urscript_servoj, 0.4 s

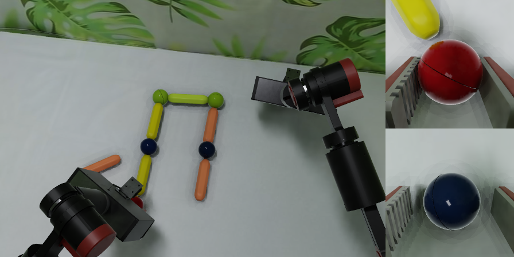R joints 145 -95 -114 -52 1 79 32, 592 -198 27, 49 -9 -87, -18 -98 0, 53. L joints -84 -109 144 -113 22 103 -6, 331 100 24, 28 -20 -94, -60 -80 0, 34. Camera 55 -34 932, 44 3 -90, 6 -100 0
servoj([2.5231, -1.6609, -1.9844, -0.9112, 0.0136, 1.3796, 0.5638]) # right
rq_move(63) # right
servoj([-1.4582, -1.9081, 2.5128, -1.9686, 0.3910, 1.8028, -0.1035]) # left
rq_move(129) # left

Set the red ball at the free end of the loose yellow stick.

servoj([2.5205, -1.6622, -1.9873, -0.9038, 0.0095, 1.3695, 0.5670]) # right
rq_move(61) # right
servoj([-1.4643, -1.9113, 2.5011, -1.9540, 0.3866, 1.7914, -0.1003]) # left
rq_move(255) # left
